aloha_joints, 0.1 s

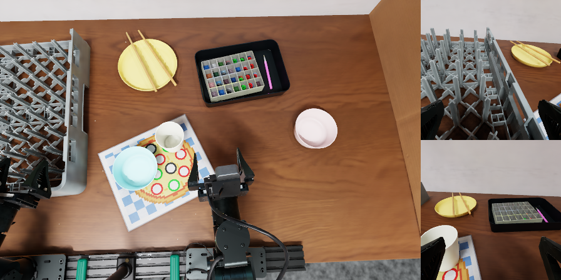R joints 5 2 1 -6 -2 0, 243 -231 168, 99 10 -12, 10 -100 1, 91. L joints -15 12 2 -5 -6 -9, 245 204 146, 96 -14 -25, -12 -99 11, 91. Camera 135 -204 699, 27 -3 -96, -4 -100 2
[-0.270, 0.213, 0.039, -0.088, -0.097, -0.149, 1.00, 0.082, 0.034, 0.014, -0.103, -0.037, -0.007, 1.00]

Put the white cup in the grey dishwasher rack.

[-0.452, 0.447, 0.151, -0.008, -0.238, -0.141, 1.00, 0.082, 0.034, 0.014, -0.103, -0.037, -0.007, 1.00]
